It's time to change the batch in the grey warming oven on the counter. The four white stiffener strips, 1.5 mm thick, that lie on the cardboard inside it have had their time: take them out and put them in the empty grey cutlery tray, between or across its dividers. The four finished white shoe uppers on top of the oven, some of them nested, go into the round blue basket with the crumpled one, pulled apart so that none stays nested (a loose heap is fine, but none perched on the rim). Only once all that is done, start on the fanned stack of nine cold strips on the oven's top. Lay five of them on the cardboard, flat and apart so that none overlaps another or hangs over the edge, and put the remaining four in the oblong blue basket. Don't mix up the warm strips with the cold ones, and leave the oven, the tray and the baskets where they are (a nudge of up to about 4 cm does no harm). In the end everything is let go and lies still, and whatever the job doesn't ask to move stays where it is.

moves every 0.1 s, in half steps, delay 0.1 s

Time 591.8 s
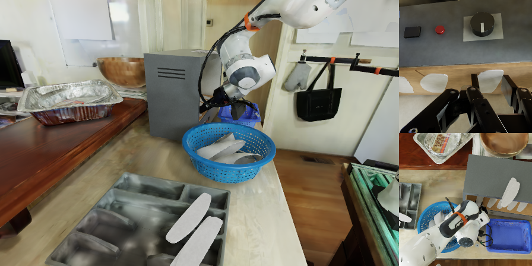C526 R499578448431564533456499410031e595470359

R499492507
R501492506
R501492506
R501492506
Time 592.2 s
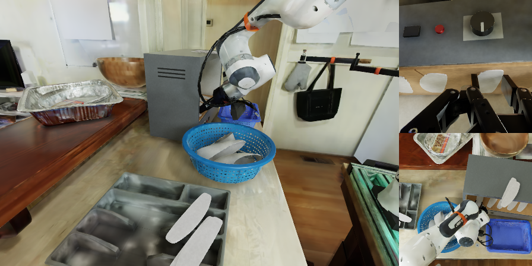C526 R498578448431564533456499410031e595470359

R501492506
R504492507
R503492505
R502492503
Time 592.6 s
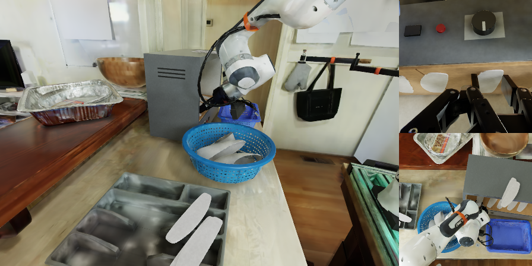C526 R498578449431564533456499410031e595470360

R500494500
R501496497
R501496497
R501496497
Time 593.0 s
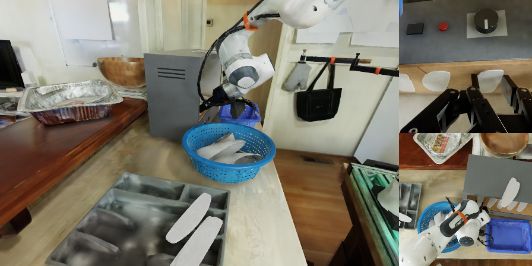C526 R498578449431564534456500410031e595470360

R502496499
R502496499
R502496499
R502496499
R502496499
R503498498
hold
R503502498
R503502498
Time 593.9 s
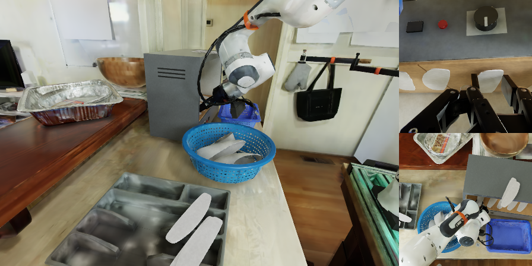C526 R498577449431564534456499410031e595470360

R503502498
R503502498499498498517
R503502498499498498517
R501500497497500499517
R501500497498500501508
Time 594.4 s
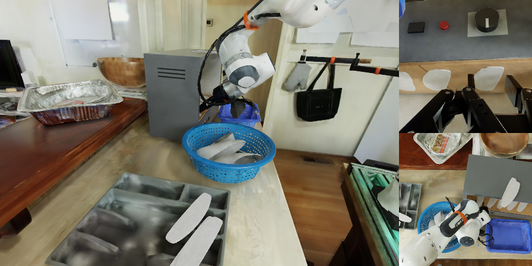C526 R499577450431564533456500410044e595470360

hold
hold
hold
hold
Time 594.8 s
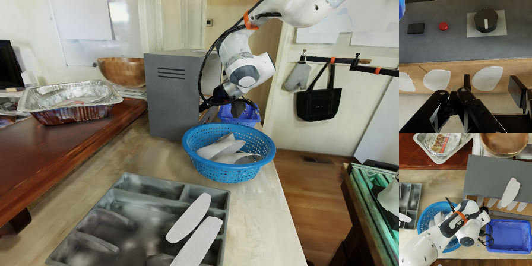C526 R499577449431564533456499410048e596469360

hold
R514490497500500500521
R531478494500500500521
R574456485498496497518
R614438479498490492509
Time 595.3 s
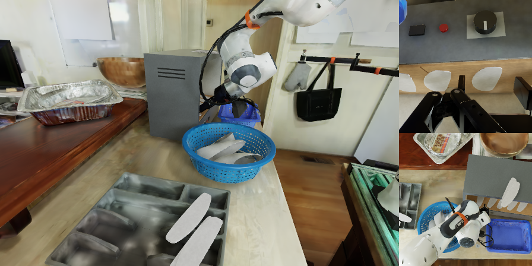C526 R501577449431565533456499410064e598467360

R641420473497486486500
R652408469494484485500
R638392472492488491500
R621382475493494495500
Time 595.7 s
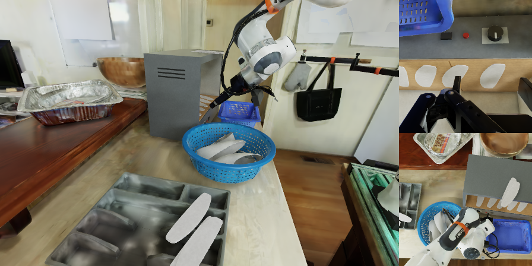C526 R519567448435571528462502408069e614456361

R595376485495502498500
R578374495496508500500
R562378504495512503500
R555384512496514505500
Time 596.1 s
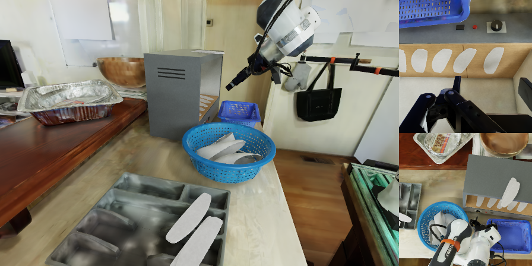C526 R531548448437573527463502407069e637448360

R558372520498518504500
R559362526498520504500
R549356537497520502500
R536358546494522501500
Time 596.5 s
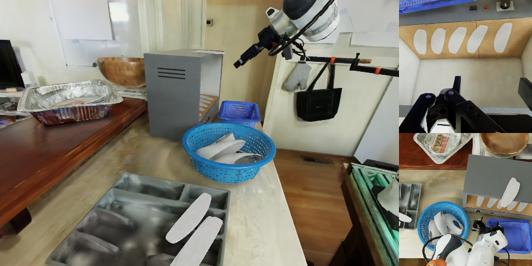C526 R538526452438571533456503410069e653445356

R487390570491524496500
R439420590485528490500
R390466606483528487500
R358504622482530485500
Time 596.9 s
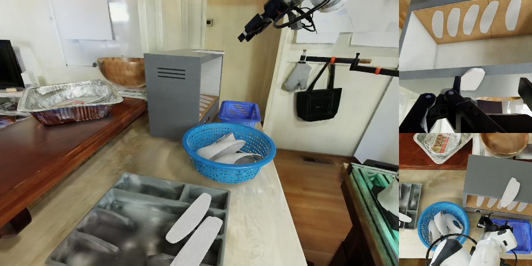C526 R539505458441571538447502415069e655445351

R351528626485528486500
R357538625485524486500
R381544611487520489500
R401544598490516490500
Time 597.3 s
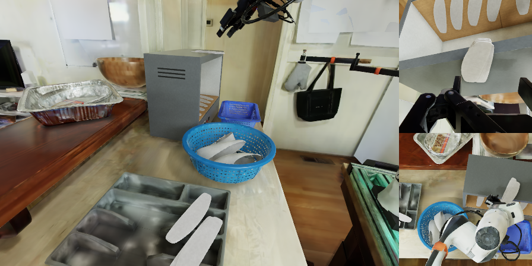C526 R521505470450576540438501422069e638447362

R426548576492512493500
R445552561494508494500
R462546547495506496500
R476538534495504496500
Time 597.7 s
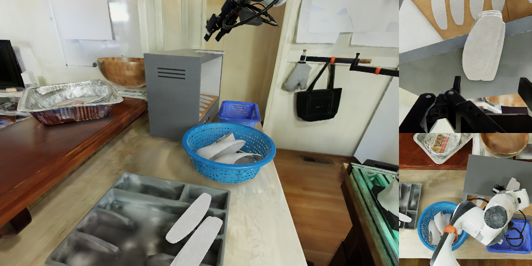C526 R511509478452578541435500424069e627452370

R484526528495504496500
R489522525495504496500
R492520523495504496500
R493524520495504496500
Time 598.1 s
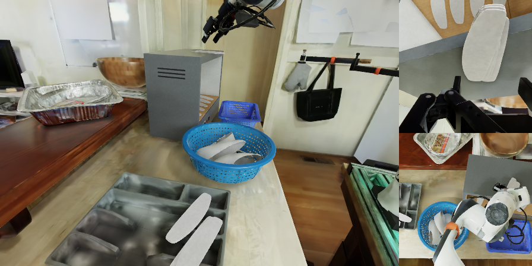C526 R509510480453578541435500424069e625453372

R495526519495504496500
R494522517496504498500
R494516513
R493506504
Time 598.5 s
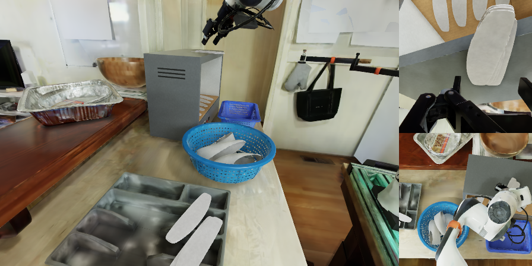C526 R509513482455579541434500425069e623454373

R495500498
R497496495
R502496495
R504498495
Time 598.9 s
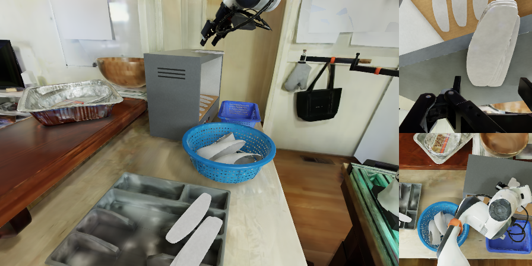C526 R508513483455580541433500425069e622455374

R505500497
R504500495
R504500495
R504500495
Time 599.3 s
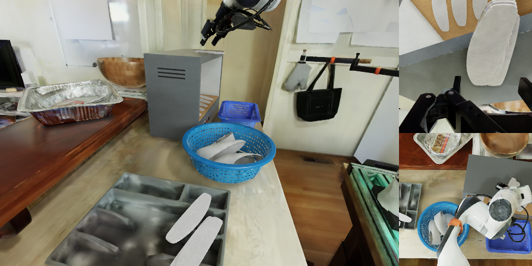C526 R508513483455579540433500426069e622455374

R504500495
R504500495
R504500495
R504500495
R504500495
R504500495
R503500498
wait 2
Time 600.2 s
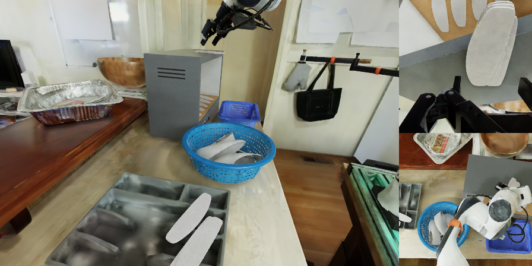C526 R509513482455580540433499426069e622455373

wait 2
R499510503
R498520504
R498526504
R496526505
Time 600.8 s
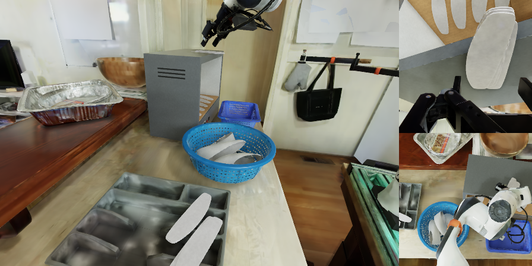C526 R509514482455580540433499426069e622455373

R493526508
R490524510
R488520511
R488514511
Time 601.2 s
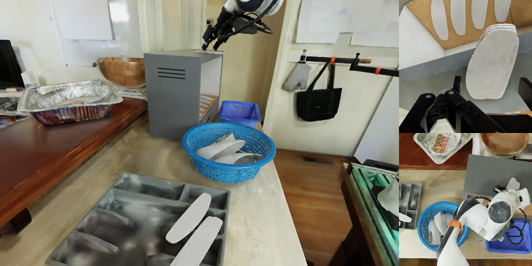C526 R510518481456581539433499425069e622455373

R487508514505498504500
R487504514505498504500
R487504514
R487502514
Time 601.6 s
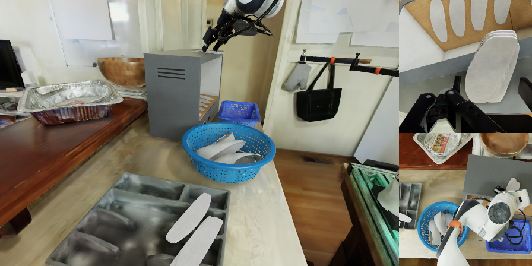C526 R510519480455581538434499425069e622455373

R487502514
R489504513
R490504510
R493502508
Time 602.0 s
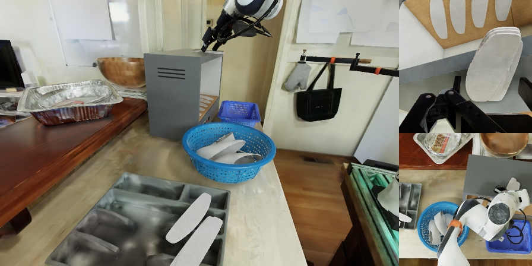C526 R509519482454580539434499425069e622455374

R496498505
R498498504
R498498504
R498498504
R498498504
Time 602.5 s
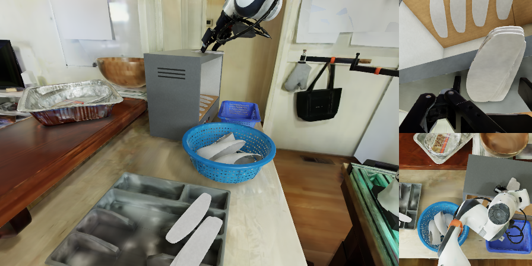C526 R509520482454579540434500425069e621456374

hold
hold
hold
R501500497499500498464
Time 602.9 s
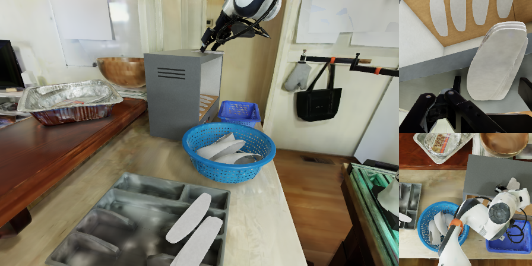C526 R508519483454579540434500425069e621456374

R502500496499500498464
R502500496499500498467
R502504496499500498477
R504506495498500497487
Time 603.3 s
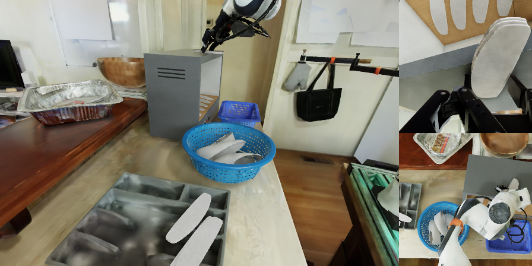C526 R508519483454579540434500425043e621456374

R504508495498500497493
R504508495498500497493
R504508495499500498493
R504508495
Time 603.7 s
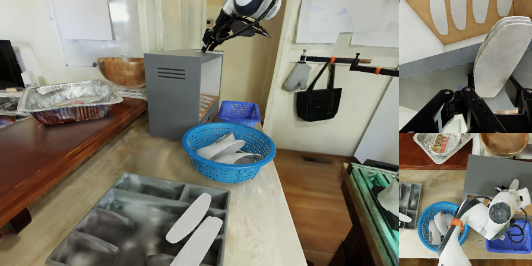C526 R508518483454579540434500425040e621456374

R504508495
R504508495
R504508495
R504508495
R504508495
R504508495
R504508495
R504508495
R504508495
R504508495
R504508495
R507490492499500498488
R512470489
R540456482498504497490
R569442479497508499490
R612442475498516501490
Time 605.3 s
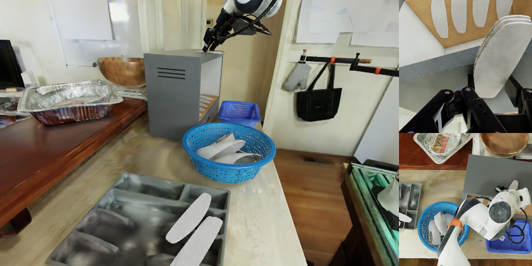C526 R510518482456581539434500425040e623455373

R651448470497524502490
R677460459497528502490
R686470452496528505490
R674504454493534504490
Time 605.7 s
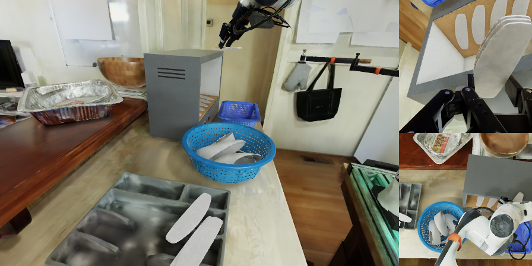C526 R530514481462583542427501432040e633450367

R658534463493540504490
R610582483493546504490
R567616505493552504490
R524636526495552503490
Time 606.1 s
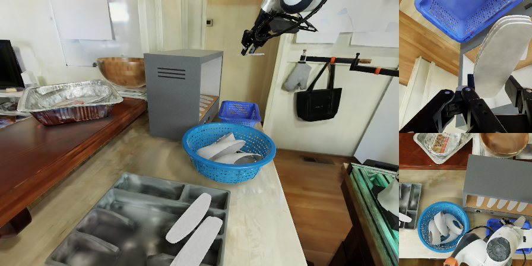C526 R554522478474586543415500448040e644446361

R492646543498552504490
R475650553498550505490
R467650560498550505490
R466636561501546506490
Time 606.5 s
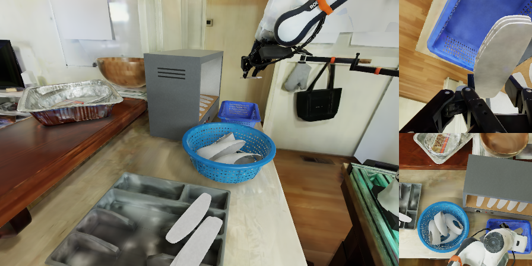C526 R558548479489590542404502471040e636449367

R465620564501540506490
R462606558505526509490
R462598551508516509490
R464596541510508510490e443552558
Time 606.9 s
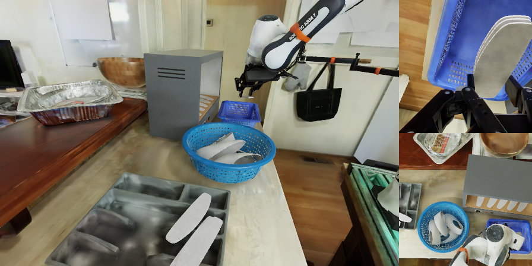C526 R558570483499591540401504488040e623456377

R466596533510504510490e448552555
R466590529509502511490
R466584526507502512490
R465566524505502513490
